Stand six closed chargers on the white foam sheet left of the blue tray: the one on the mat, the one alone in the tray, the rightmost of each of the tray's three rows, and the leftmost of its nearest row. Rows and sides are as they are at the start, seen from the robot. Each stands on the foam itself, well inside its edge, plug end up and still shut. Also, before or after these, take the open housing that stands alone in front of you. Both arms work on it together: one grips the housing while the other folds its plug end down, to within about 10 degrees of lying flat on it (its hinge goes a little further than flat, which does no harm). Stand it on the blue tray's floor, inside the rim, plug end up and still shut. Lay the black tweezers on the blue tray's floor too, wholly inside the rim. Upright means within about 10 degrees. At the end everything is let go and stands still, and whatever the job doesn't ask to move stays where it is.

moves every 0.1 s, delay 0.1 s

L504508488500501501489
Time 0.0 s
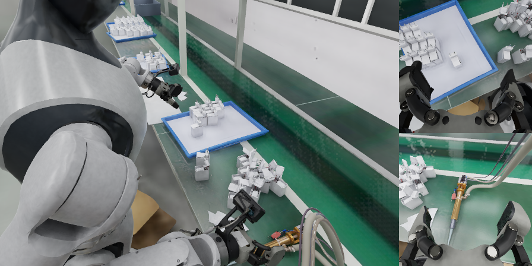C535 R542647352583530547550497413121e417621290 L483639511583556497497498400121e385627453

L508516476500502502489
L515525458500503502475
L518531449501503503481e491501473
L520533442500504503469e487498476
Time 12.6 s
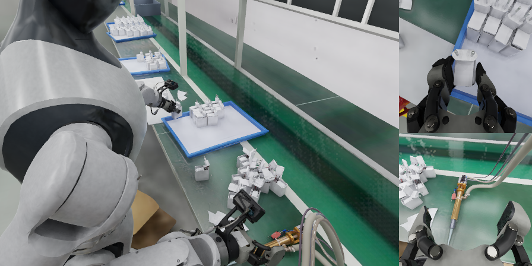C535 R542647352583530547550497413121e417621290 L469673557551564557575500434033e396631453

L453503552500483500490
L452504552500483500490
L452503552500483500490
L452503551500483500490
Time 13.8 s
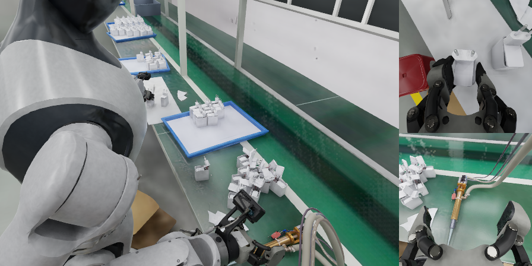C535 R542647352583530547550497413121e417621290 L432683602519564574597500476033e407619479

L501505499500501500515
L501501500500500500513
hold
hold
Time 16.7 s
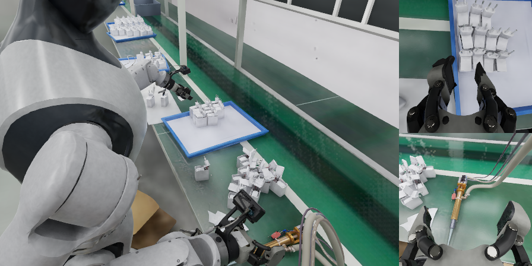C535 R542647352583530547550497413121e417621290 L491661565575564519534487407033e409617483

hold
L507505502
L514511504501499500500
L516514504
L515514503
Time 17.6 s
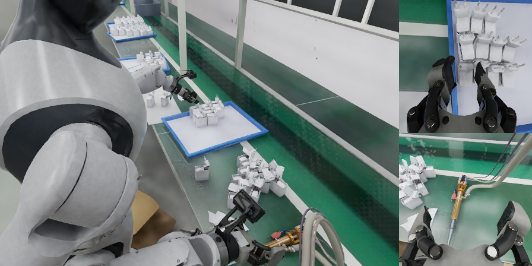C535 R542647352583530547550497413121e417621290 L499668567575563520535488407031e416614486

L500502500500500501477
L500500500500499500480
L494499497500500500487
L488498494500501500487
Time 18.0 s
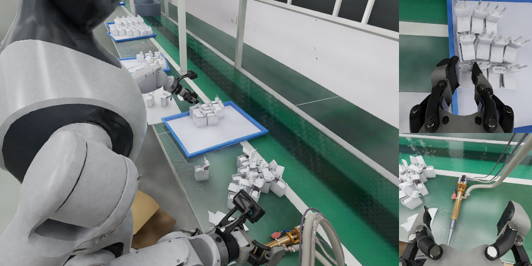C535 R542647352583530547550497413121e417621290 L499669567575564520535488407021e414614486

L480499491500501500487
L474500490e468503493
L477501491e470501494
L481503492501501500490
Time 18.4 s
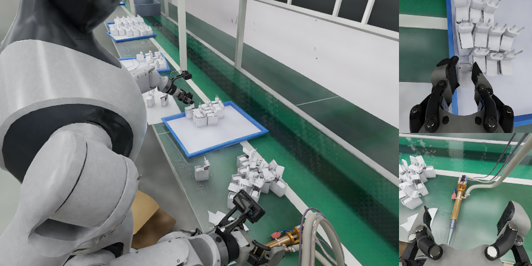C535 R542647352583530547550497413121e417621290 L490668564575563519534488407021e406615484

L491502495501501500519
L497501498500500500519
L493499496504500502521
L485499492507500503510
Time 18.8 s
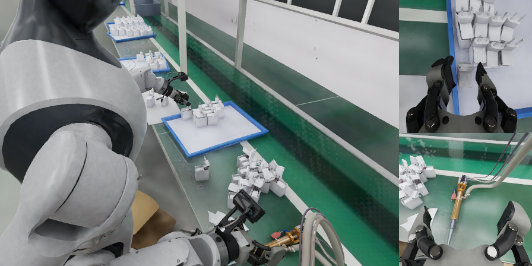C535 R542647352583530547550497413121e417621290 L487669562575563521534490407040e400616482

L482500490508500504509
L483501491507500504506e475499490
L491500494504501502500e484497496
L496501497
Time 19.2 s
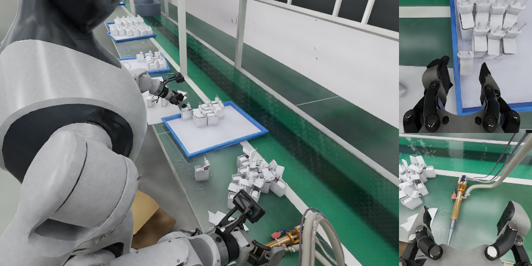C535 R542647352583530547550497413121e417621290 L481669559572564526534500406049e393617478

hold
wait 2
L503509500
L506518502
L507524503
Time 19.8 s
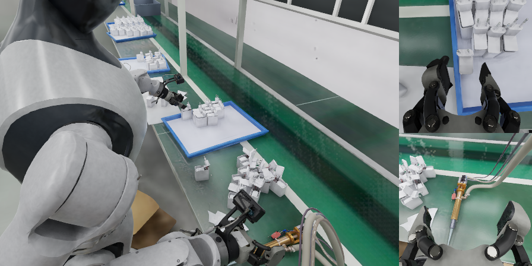C535 R542647352583530547550497413121e417621290 L482672560572564526534501406049e394617479

L509524503
L509521503
L508519502
L504511501499499500492
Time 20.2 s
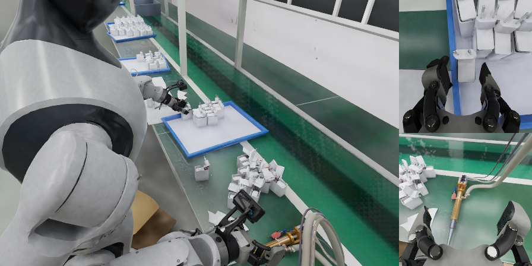C535 R542647352583530547550497413121e417621290 L486680561572564526534501406049e399617480

L502505500499499500492
L500501500500500500468
L500501500500500500472
L499501500500500500482
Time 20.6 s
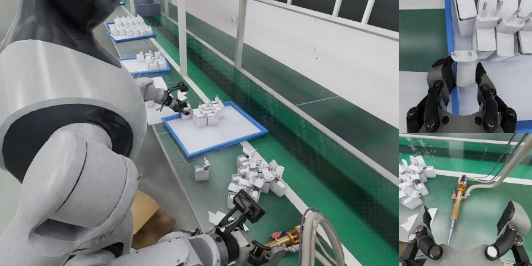C535 R542647352583530547550497413121e417621290 L486681561572564526534500406034e400617480

L499500500500500500482
L499487500500500500482
L499475500
L501469503
L500473502
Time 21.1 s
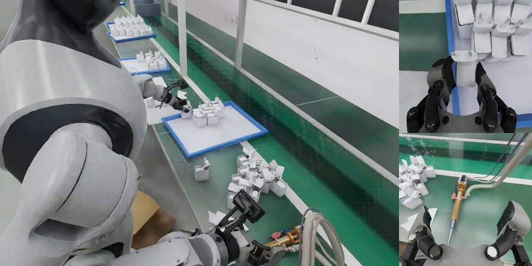C535 R542647352583530547550497413121e417621290 L486674561572564526534500406034e398617480

L499485501
L500494502
hold
hold
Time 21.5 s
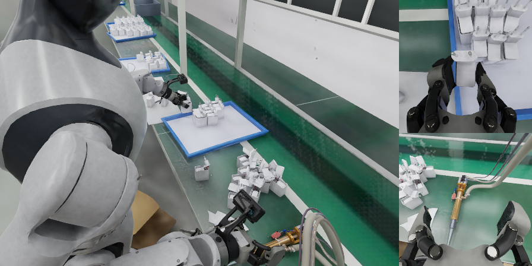C535 R542647352583530547550497413121e417621290 L486670561572564526534500406034e396617479

L492501508500492500490
L485502514500485500490
L477504518500477500490
L471504524500472500490
L468504525499470500490
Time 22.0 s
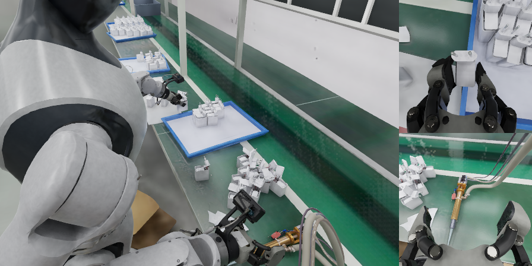C535 R542647352583530547550497413121e417621290 L477672569560565547562501421034e396620475

L468504527500469499490
L470503527500469499490
L471503526500469499490
L477504523500473499490
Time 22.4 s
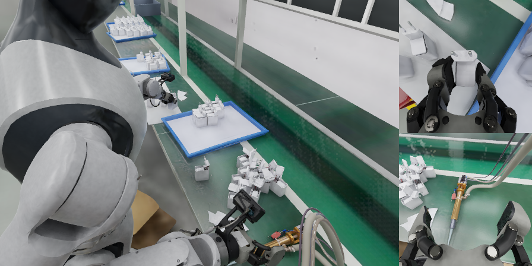C535 R542647352583530547550497413121e417621290 L463674581532564569590501457034e401624471

L483507518500477499490
L492514515500488499490
L499521513
L498521508
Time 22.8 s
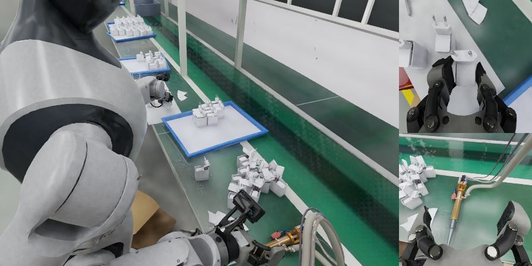C535 R542647352583530547550497413121e417621290 L459679588519564574597500476034e408625472

L500515504
L501508501500500500515
L501504500500500500515
L501501500500500500512
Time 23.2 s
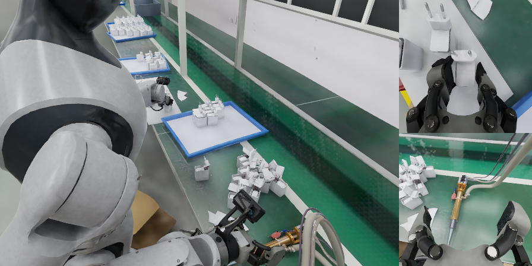C535 R542647352583530547550497413121e417621290 L458683589518564575597500476045e411624474

hold
hold
hold
L498489488
L495478477
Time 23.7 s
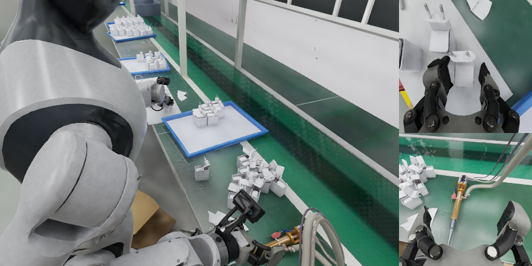C535 R542647352583530547550497413121e417621290 L459683588518564574597500476047e410625473

L502470467501502500500
L510470462501504500500
L530477457501507499494
L545484456501508499494
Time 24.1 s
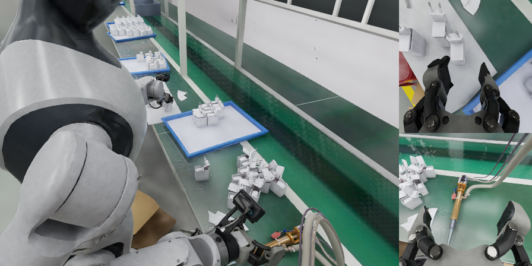C535 R542647352583530547550497413121e417621290 L463671573522564574596500472045e402628464

L554489453501509499489
L554487453501510499492
L554487453501510499489
L555486454501509499493
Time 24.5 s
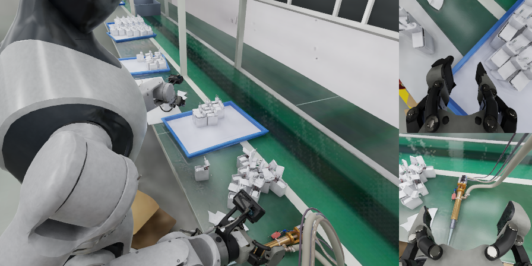C535 R542647352583530547550497413121e417621290 L483666554531563571592500460033e403631459

L554487455501509499490
L552487456501509499493
L538490467501507499493
L528492477501505499500
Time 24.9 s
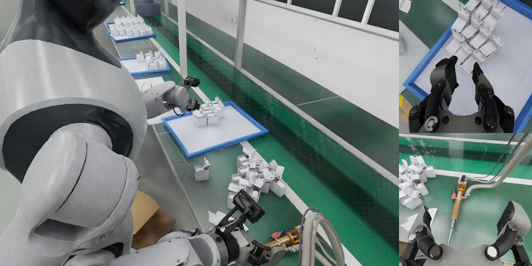C535 R542647352583530547550497413121e417621290 L502662537540562568586500449023e408632457

L513496489
L506497495
hold
hold
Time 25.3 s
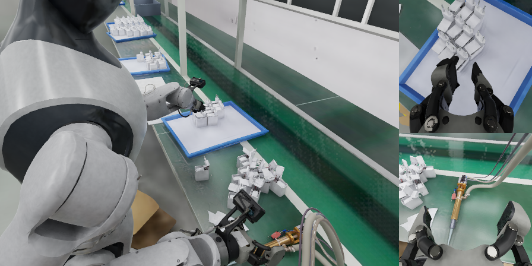C535 R542647352583530547550497413121e417621290 L505662535541562567585500448021e410633456

L503505506
L506512511
L506516512499501500500
L506514512
L505511512
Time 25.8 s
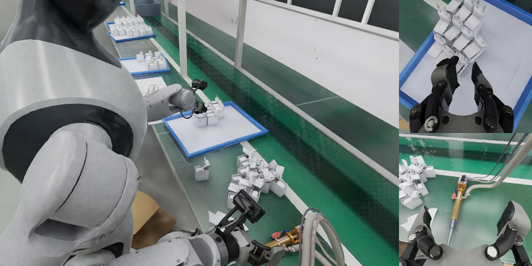C535 R542647352583530547550497413121e417621290 L508666539542562567585500447021e413632457

L505510511
L503506507500499499493
L501502504500499499493
L500501501499500500481
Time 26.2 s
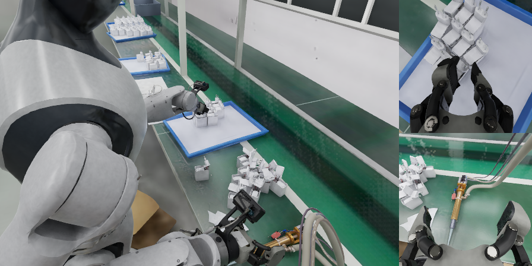C535 R542647352583530547550497413121e417621290 L510669542542561567585500447015e415632458

L499501501499500500485
L500499496500500500494
L500498490
L502499480
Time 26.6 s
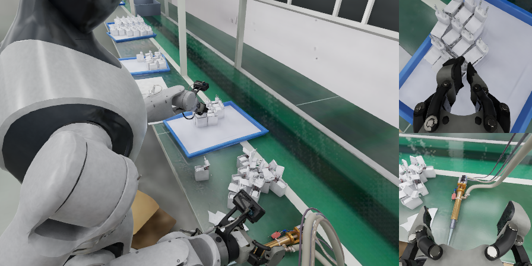C535 R542647352583530547550497413121e417621290 L509668540542562567585500447003e415633457

L503500475500499500500
L503501477
L502501482500500498497
L500501491500500499525
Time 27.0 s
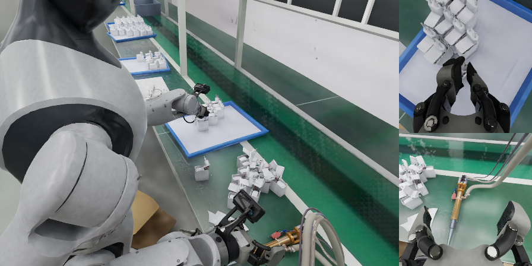C535 R542647352583530547550497413121e417621290 L510668532541561567586499448003e414634454

L500502496500500500525
L495496495500502500526
L490492490500503500511
L487495494500515501511
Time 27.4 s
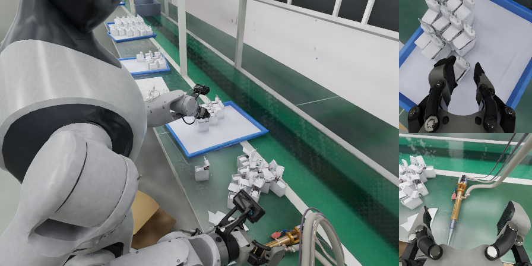C535 R542647352583530547550497413121e417621290 L509667529543561566584499446033e409633454

L488500499499528501507
L481502507500530502510
L480503509500530503507
L482504509500526503509
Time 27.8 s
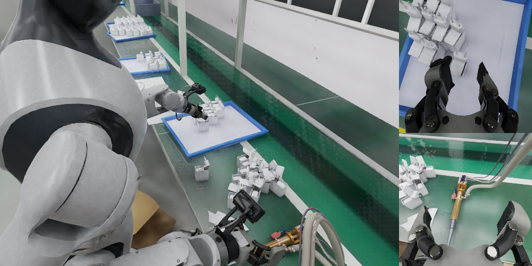C535 R542647352583530547550497413121e417621290 L506667527567563540552499414044e397629461

L482504510500522502505
L489503506500512501500
L493502506
hold
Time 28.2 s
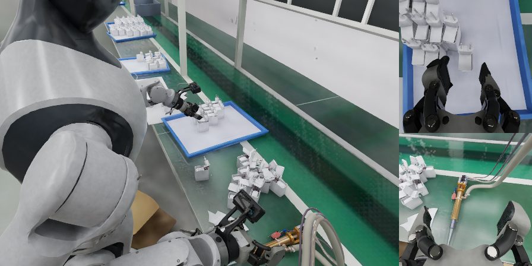C535 R542647352583530547550497413121e417621290 L501668530572564526535500406049e392624468

hold
L504510502
L508519504500499500500
L510525504
L510525503
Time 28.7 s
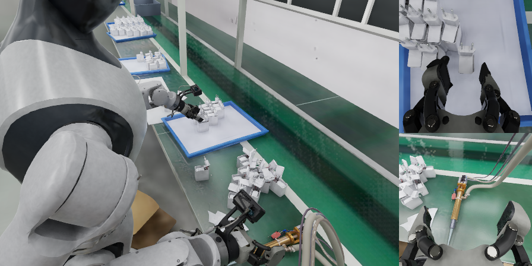C535 R542647352583530547550497413121e417621290 L504674531572564527535500406049e394624468

L509522503
L509520502
L506511501500500500493
L502505500499500500493
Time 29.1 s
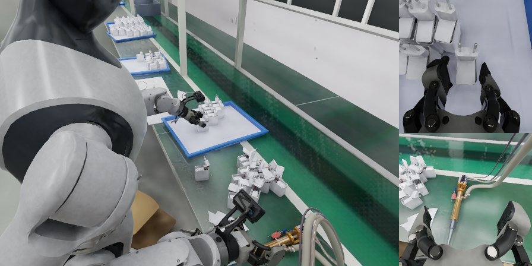C535 R542647352583530547550497413121e417621290 L507681532572564527535500406047e399625469

L500501500500500500468
L500501500500500500472
L500500500500500500482
L500498500500500500483
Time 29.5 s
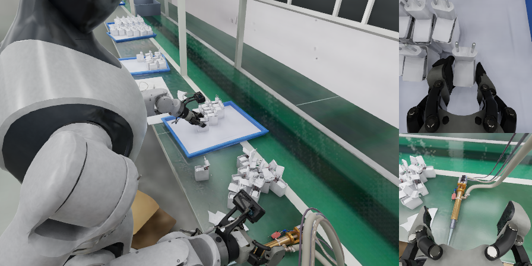C535 R542647352583530547550497413121e417621290 L507681532572564527535500406033e399625469

L500486500500500500483
L500474500
L501469502
L501473502
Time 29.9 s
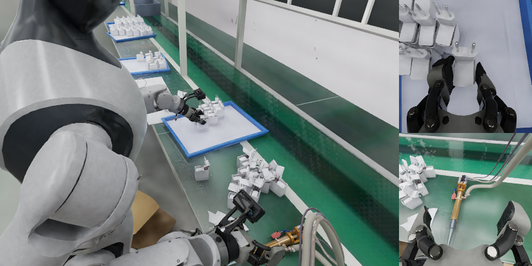C535 R542647352583530547550497413121e417621290 L507674532572565527535500406033e398625469

L500485502
L500493502
hold
hold
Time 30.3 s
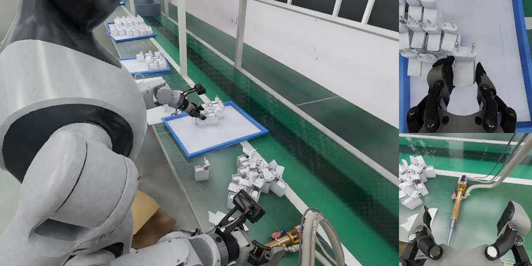C535 R542647352583530547550497413121e417621290 L507671532572564527535500406033e397624470

hold
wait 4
L484501500500495500490
L468501501500490500490
L448504503500486501490
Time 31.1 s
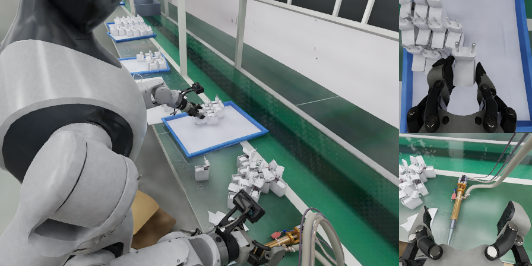C535 R542647352583530547550497413121e417621290 L501670533570564532542500409033e392624466

L437504508500484501490
L433505518500480500490
L435505527500478500490
L439504534500478500490
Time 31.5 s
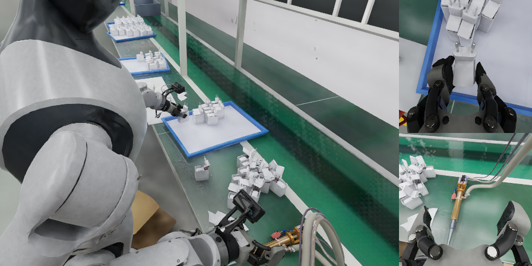C535 R542647352583530547550497413121e417621290 L476671540558564550565500424033e382624457

L442504539500479500490
L445505544500478500490
L446506546499478500490
L454505551500479500490
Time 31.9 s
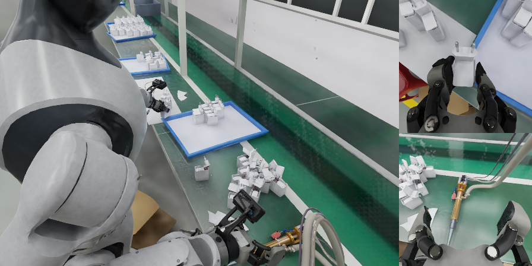C535 R542647352583530547550497413121e417621290 L454673558540564565585500447033e381625455

L458505556500480500490
L467505554500481500490
L472505551500482500490
L487513537500490500490
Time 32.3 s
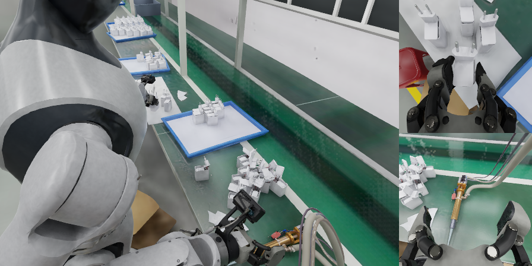C535 R542647352583530547550497413121e417621290 L439675579521565573596500473033e388625462

L495519525500497500490
L500522510
L501519504
L502512501500500500515
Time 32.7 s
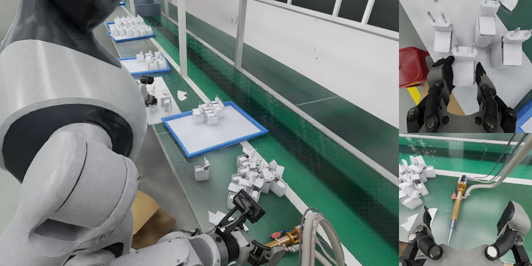C535 R542647352583530547550497413121e417621290 L438682586519564574597500476033e394624468

L501506500500500500515
L501502499500500500513
L501503498
L501502499
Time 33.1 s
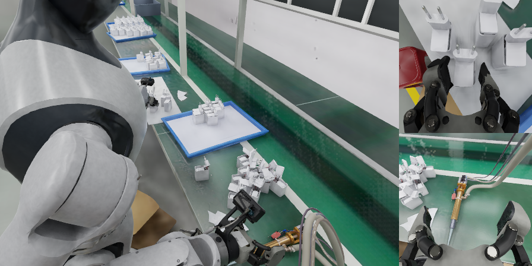C535 R542647352583530547550497413121e417621290 L438683586519564574597500476047e395625468

hold
hold
L500502499
L500502499
L500502499
L500502499
L500502499
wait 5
L499489490
L497479480
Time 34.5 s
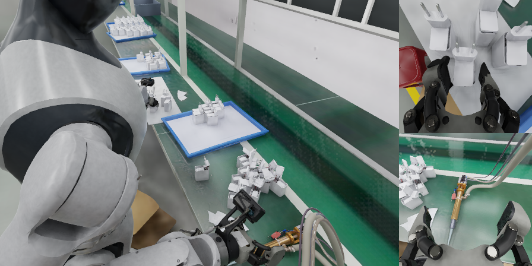C535 R542647352583530547550497413121e417621290 L438682585519565574597500476047e393625466

L496471472501501500493
L496469466501502500493
L506478468501503500478
L515487474501503500481
